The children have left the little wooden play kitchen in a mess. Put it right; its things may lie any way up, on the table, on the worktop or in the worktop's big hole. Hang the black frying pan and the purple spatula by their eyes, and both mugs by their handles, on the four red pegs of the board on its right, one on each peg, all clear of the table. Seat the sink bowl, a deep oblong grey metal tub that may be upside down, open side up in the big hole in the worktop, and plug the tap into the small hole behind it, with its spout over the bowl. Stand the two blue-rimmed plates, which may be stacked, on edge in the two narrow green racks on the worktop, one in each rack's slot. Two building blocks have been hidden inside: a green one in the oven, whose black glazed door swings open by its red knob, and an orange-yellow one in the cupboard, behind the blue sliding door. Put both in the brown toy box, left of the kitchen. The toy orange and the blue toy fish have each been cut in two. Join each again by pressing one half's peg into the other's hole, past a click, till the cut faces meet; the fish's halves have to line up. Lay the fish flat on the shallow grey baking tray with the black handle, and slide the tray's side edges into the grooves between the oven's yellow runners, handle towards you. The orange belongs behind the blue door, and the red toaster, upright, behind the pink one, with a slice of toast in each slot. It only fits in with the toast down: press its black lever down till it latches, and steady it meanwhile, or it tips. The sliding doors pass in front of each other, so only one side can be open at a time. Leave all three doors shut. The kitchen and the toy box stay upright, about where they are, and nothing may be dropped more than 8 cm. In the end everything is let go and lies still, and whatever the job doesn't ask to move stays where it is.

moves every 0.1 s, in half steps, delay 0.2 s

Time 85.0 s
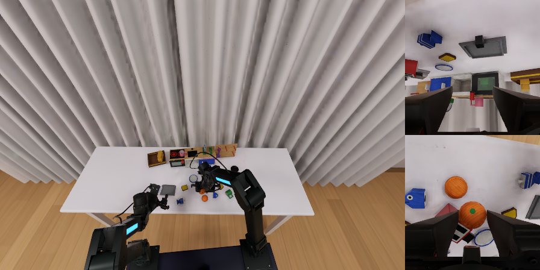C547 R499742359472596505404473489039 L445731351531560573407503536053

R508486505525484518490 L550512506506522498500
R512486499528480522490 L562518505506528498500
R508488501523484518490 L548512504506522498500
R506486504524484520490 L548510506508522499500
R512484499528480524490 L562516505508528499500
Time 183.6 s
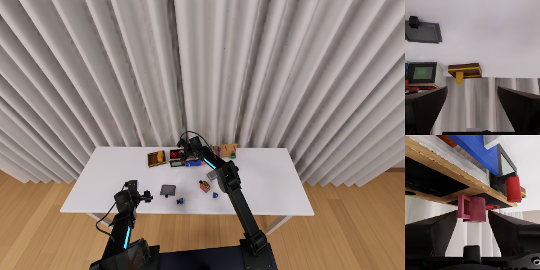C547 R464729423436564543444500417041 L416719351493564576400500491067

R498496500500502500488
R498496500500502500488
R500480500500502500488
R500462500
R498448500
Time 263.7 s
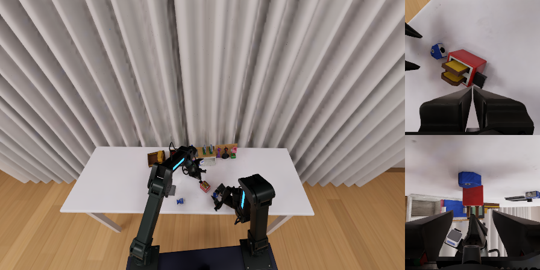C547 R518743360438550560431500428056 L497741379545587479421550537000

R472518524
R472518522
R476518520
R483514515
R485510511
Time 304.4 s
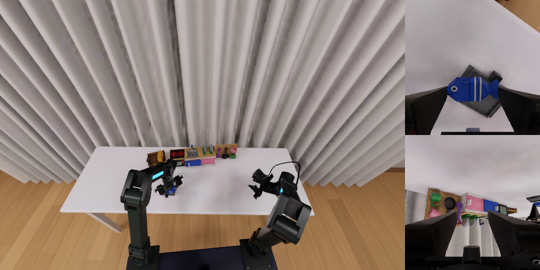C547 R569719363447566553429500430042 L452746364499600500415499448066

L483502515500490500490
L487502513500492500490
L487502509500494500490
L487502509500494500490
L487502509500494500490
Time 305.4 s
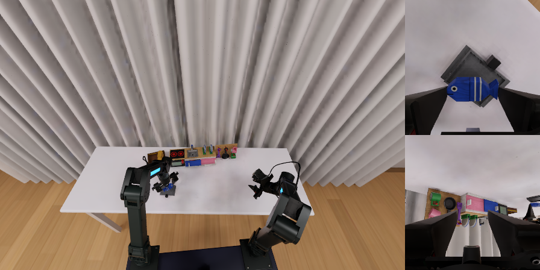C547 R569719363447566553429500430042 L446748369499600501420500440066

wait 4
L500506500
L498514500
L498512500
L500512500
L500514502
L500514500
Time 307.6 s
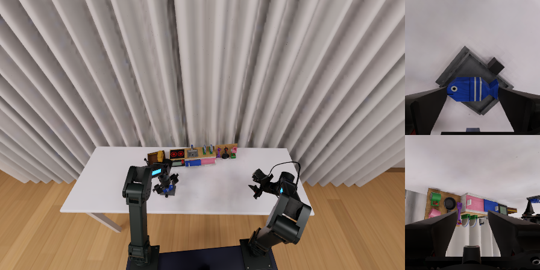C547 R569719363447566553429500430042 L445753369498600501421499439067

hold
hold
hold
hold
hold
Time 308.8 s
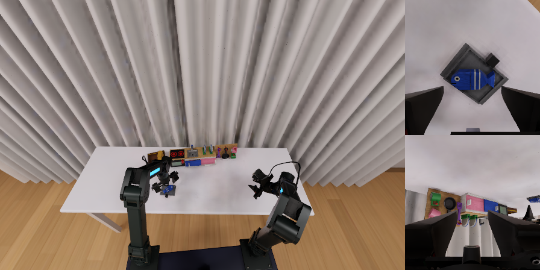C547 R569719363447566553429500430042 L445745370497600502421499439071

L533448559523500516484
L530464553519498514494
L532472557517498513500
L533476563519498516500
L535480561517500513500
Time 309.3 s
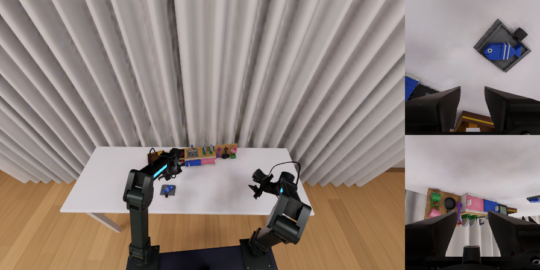C547 R569719363447566553429500430042 L454732383486597520420500440031

L533484559519500514500
L530488555517498513500
L526490548517498513500
L521492540513498511500
L512496525509500507500
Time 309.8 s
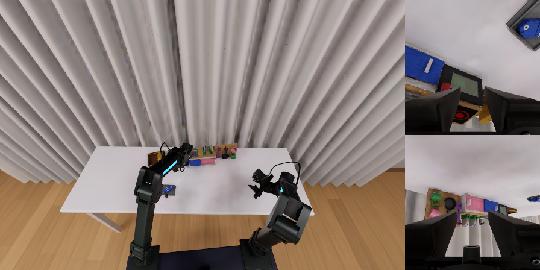C547 R569719363447566553429500430042 L462729395477592532419500441031

L508498521509500507500
L510500523511500507500
L510502525511500507500
L510500521512500505500
L508498521510498505500
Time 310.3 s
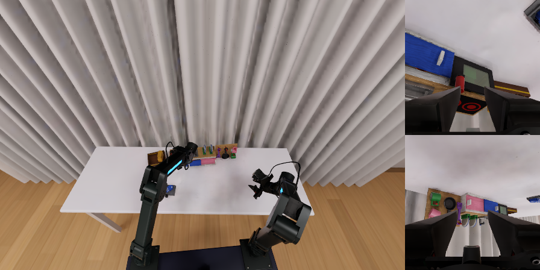C547 R569719363447566553429500430042 L466728402470587539419499441031

L508498521509498507500
L509500517509500507500
L507500515508500505500
L503498512506500502500
L500500506
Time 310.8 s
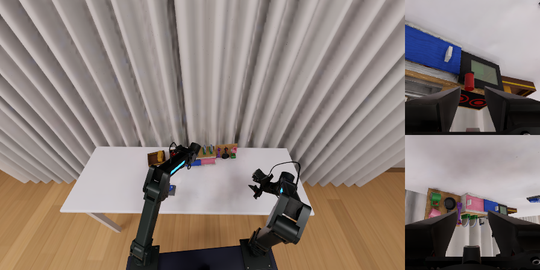C547 R569719363447566553429500430042 L468729405467583544419499441031

L500498504
L500500504
hold
hold
hold
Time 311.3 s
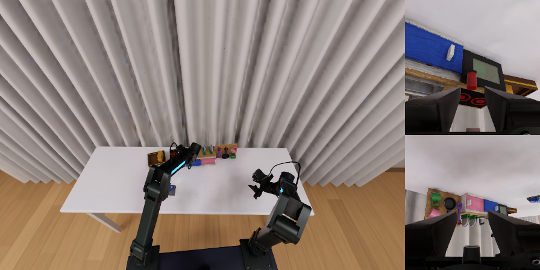C547 R569719363447566553429500430042 L468729406466582546419500441031

hold
hold
L498510506
L493520511
L491524513
L491522515
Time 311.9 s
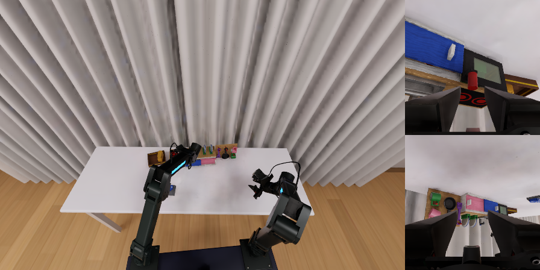C547 R569719363447566553429500430042 L468730406466582546419500441031

L493516513
L497512510
L500502506
L502500506
L502498504500500498478
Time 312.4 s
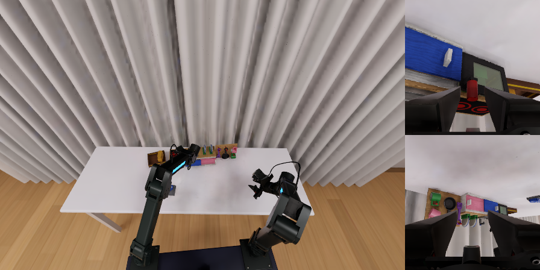C547 R569719363447566553429500430042 L466734408465582546419499441031

L502498502500500498478
L500500502500500498488
L502500502500500496495
L501500490500500498495
L498500476500500498495
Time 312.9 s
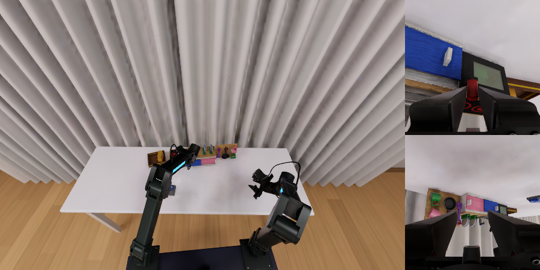C547 R569719363447566553429500430042 L466734409465582546419499441015

L488500455500500498504
L478502444
L467502441
L454500442
L467500463
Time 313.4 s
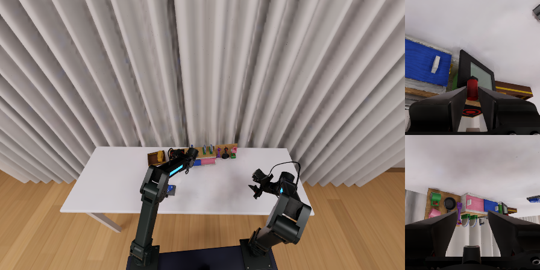C547 R569719363447566553429500430042 L463734400466582546419500442015

L460500471
L444500469
L454500476
L449498486
L437498491
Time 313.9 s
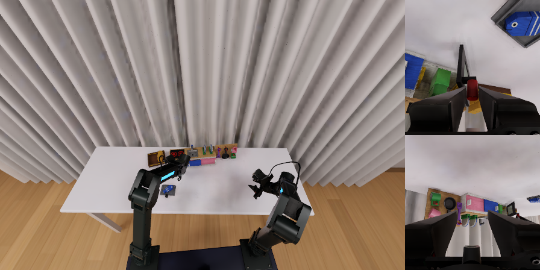C547 R569719363447566553429500430042 L454734391466582546419500441015

L446498494
L447498506
L443498513
L453498512
L460498521
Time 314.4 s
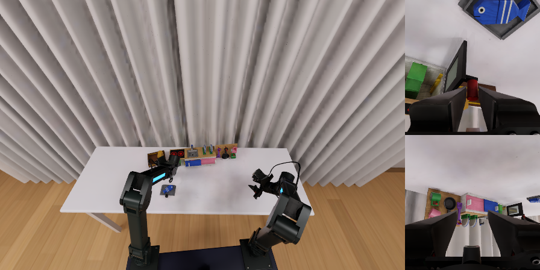C547 R569719363447566553429500430042 L440734389466582545420500440015

L464498523
L460498529
L478498518
L487498517
L486498519
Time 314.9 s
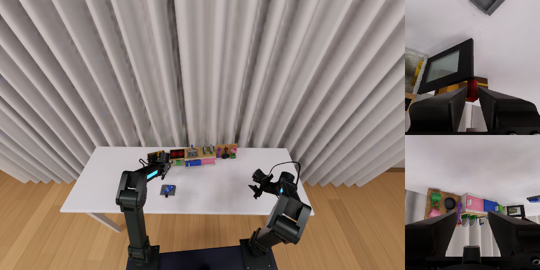C547 R569719363447566553429500430042 L430734393466582546420500440015

L486498521
L491498517
L493498515
L495498514
L495498514
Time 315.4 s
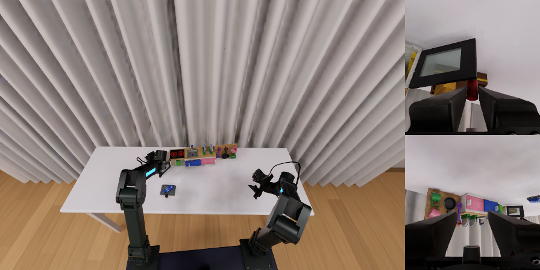C547 R569719363447566553429500430042 L425734397466582546420500441015

L495498514
L497498512
L500498506
hold
hold
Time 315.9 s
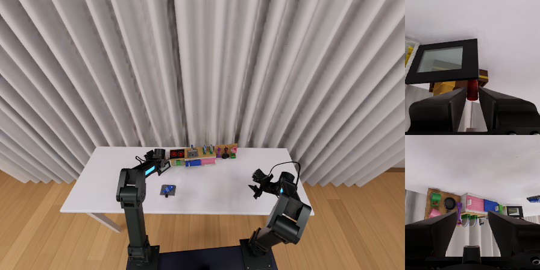C547 R569719363447566553429500430042 L423734400466582546419500441015

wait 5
L502498502500500500514
L502498502500500500512
L500500500500500502508
L498502496
L496502496
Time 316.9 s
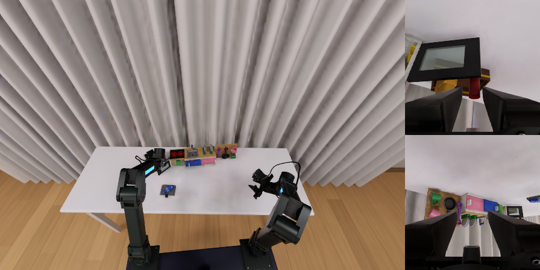C547 R569719363447566553429500430042 L424734400467582547419501441025

L496502498
hold
hold
L505488492
L509476485
L514466481
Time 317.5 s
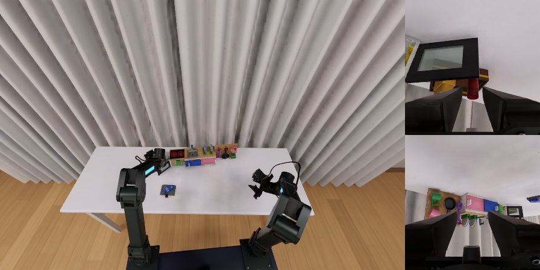C547 R569719363447566553429500430042 L423734400466582546419500441025

L514466481
L535482487506512502515
L555494494514526505515
L567512513516534505509
L568522530518532505500
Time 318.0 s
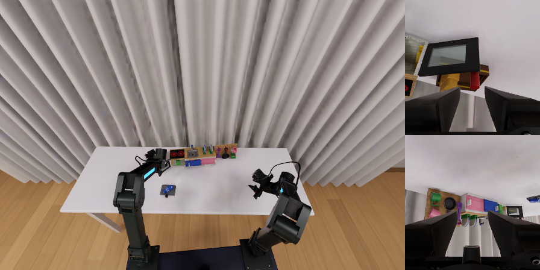C547 R569719363447566553429500430042 L429728396467580550416500445035

L560528529516528503500
L558534529514526503500
L560536533514526503500
L558536533514524503500
L546526524510518501500
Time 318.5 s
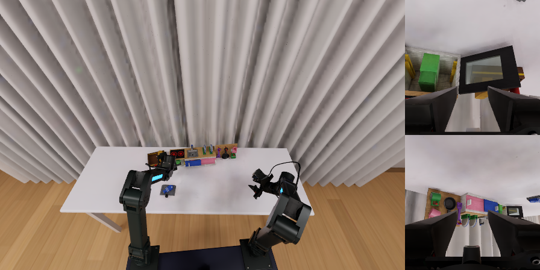C547 R569719363447566553429500430042 L442734400476574563407500464040

L538518521510516501500
L535518519508516501500
L533518517506514500500
L531514513506512498500
L525508512506510498500
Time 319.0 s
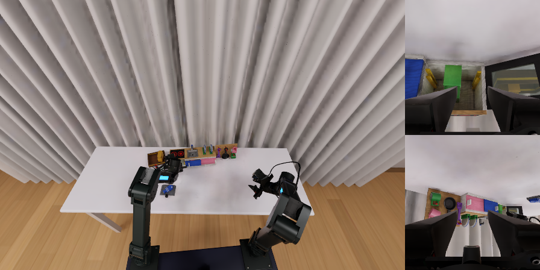C547 R569719363447566553429500430042 L451741405483568571403500477040

L521506510506510498500
L519508508504508500500
L519508508502508498500
L517508507502508498500
L517506509504508498500
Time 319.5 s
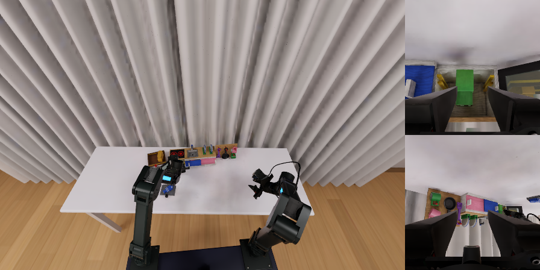C547 R569719363447566553429500430042 L456745406487565575401499484040

L511502507502506498500
L510500505
L508498503
L506500500
L506500500
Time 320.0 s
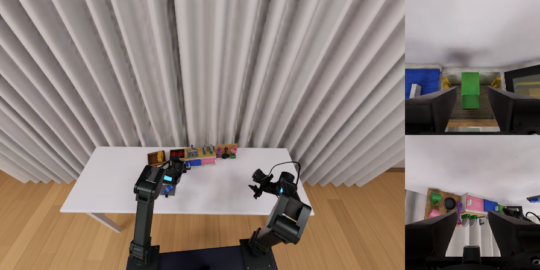C547 R569719363447566553429500430042 L457746407489565576401499487040

L506500500
L504500502
hold
hold
hold
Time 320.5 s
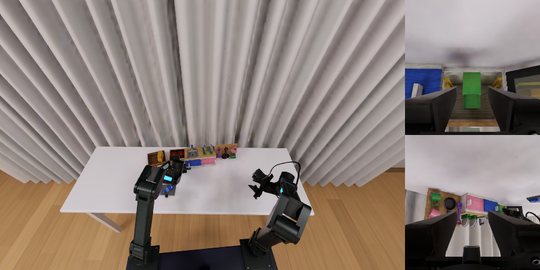C547 R569719363447566553429500430042 L458746408491565576401500488040

hold
L499502514
L496504528
L495506534
L491506533
L493508532
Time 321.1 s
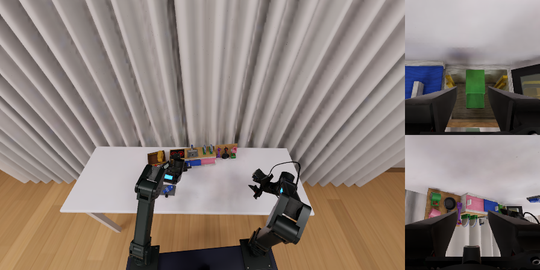C547 R569719363447566553429500430042 L459746411491564576401501488040

L493508532
L495508518
L496506506
L500504500500500502495
L500502500502500502495
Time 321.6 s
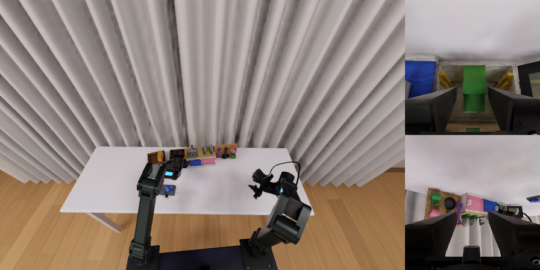C547 R569719363447566553429500430042 L458747418491565576401500488040

L498500500502498500477
L496500502502498500480
L496502500500498500487
L498500500500498500487
L502498480500498500487
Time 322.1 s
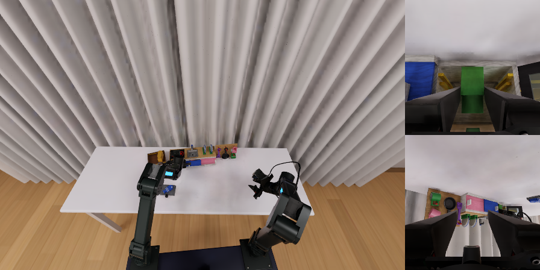C547 R569719363447566553429500430042 L458747418491564576401500488029

L503494460
L506494446
L508496444
L507494468
L504494472
L505496468
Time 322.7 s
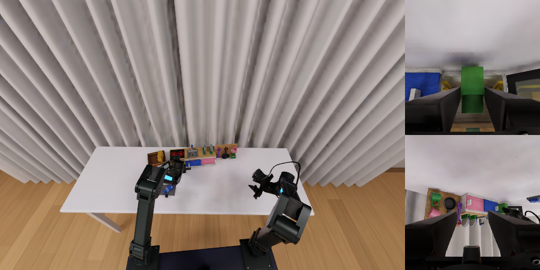C547 R569719363447566553429500430042 L458747408490565576401499487029

L505496466
L506494480
L503490484
L503486486
L503486486
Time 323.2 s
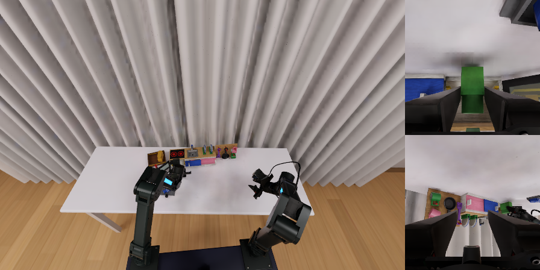C547 R569719363447566553429500430042 L459748401490565575401499488029

L503488488
L503490488
L503488488
L503488488
L500490494
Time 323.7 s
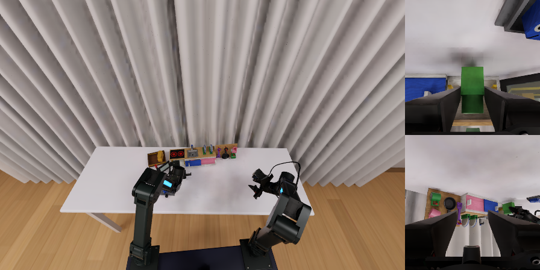C547 R569719363447566553429500430042 L459746397490565576401499487029

L500492500
L500494502
L502494502
L500494502
L500494502
L502494502
hold
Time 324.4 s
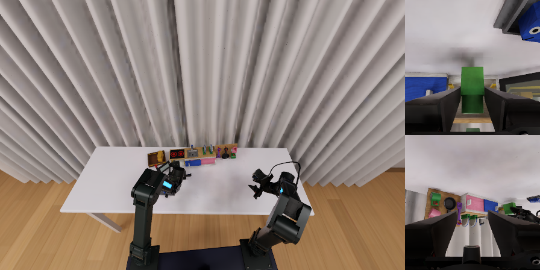C547 R569719363447566553429500430042 L459745396490564576401500487029

hold
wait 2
L494468479487498493490
L487434457475494484490
L472414472470492480490
L454422492467492481490
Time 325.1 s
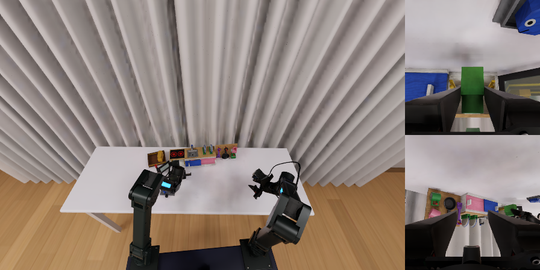C547 R569719363447566553429500430042 L459740394491567574401502486029

L439434515471496486490
L435442529479502490490
L439462537487506493490
L447478540492508495490
L453488538494510498490
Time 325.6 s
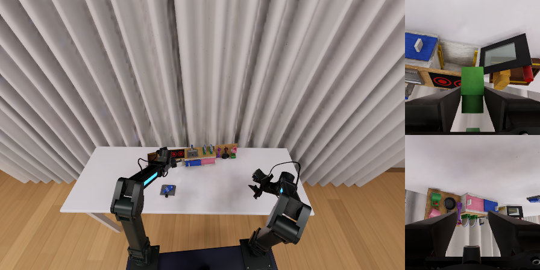C547 R569719363447566553429500430042 L448721398496578562403511479029

L450496542500510500490
L448504546504510500490
L448510546506510502490
L450514548510512505490
L450522548512514505490
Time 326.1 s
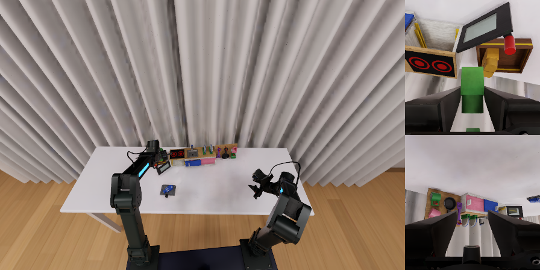C547 R569719363447566553429500430042 L433718409499579561402512483029

L450528548512512505490
L452536542513512507490
L457542539515512509490
L459546537515514509490
L462556527515512511490
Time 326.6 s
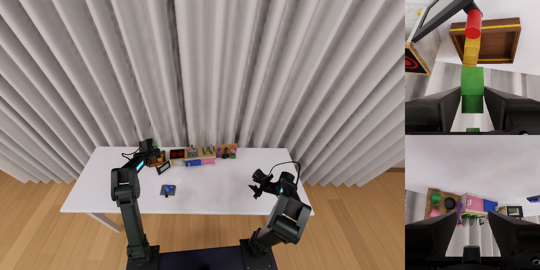C547 R569719363447566553429500430042 L420725419499573568401509489029

L466556519517512511490
L473550516515512511490
L481538515513510509490
L491532509508508505490
L502530504504506502490
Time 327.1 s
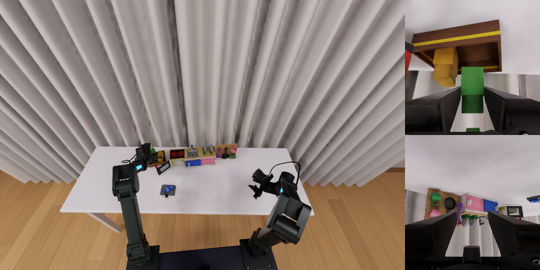C547 R569719363447566553429500430042 L411738424498566575400501496029

L504530502
L504520500
L504518500
L504516502
L504522500
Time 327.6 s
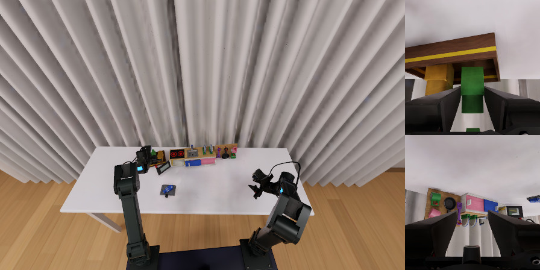C547 R569719363447566553429500430042 L410743424498564577400499498029

L504520500
L504520500
L504518500
L504512500
L504506500
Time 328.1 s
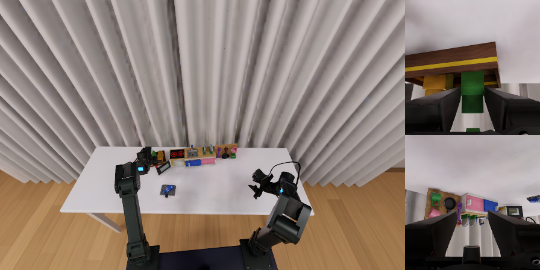C547 R569719363447566553429500430042 L410747424498564577400499498029

L504504500
L504506500
L504506500
L502504500
hold
hold
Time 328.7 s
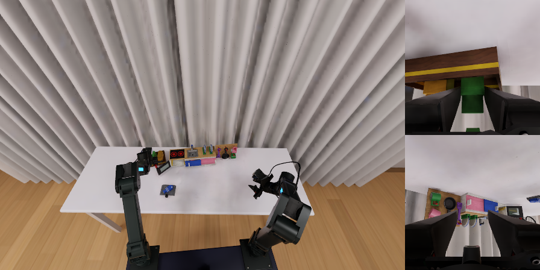C547 R569719363447566553429500430042 L411748424498564577400499498029

hold
hold
L500500500500500500514
L500500500500500500514
L500500500500500500511
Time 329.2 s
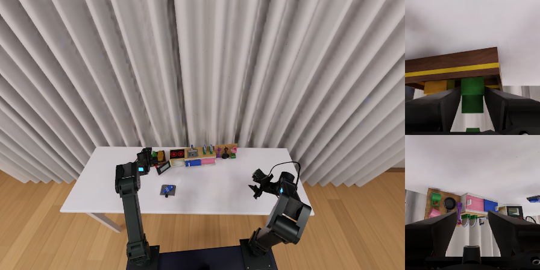C547 R569719363447566553429500430043 L411748424499564577400500499030

hold
hold
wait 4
L500484500
L500468498
L500456498
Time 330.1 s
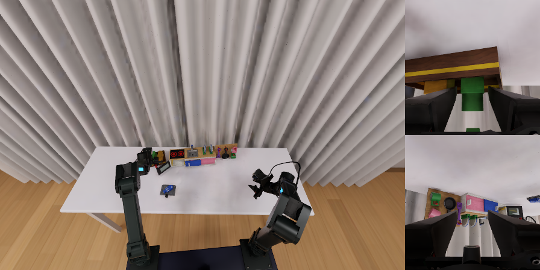C547 R569719363447566553429500430043 L411748424499564577400500499041

L500454500
L508430503496500500487
L515400507494500500487
L529386486492502499491
L546402457490502499500
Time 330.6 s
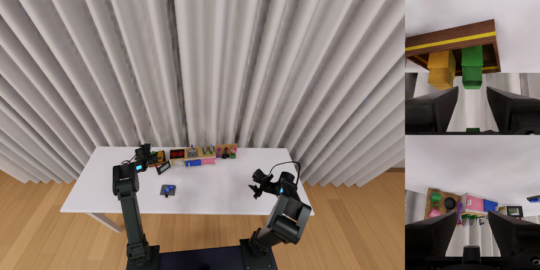C547 R569719363447566553429500430043 L411739425499565576400500499037

L547448434488500499500
L542478429488498499500
L538490429490498499500
L522492454
L520496455498498500500
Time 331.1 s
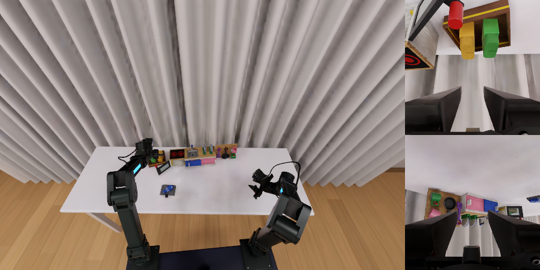C547 R569719363447566553429500430043 L420718417501568574400500502029

L527506442496500500500
L532506430
L524498456498498500500
L519504457
L522514446498498500500
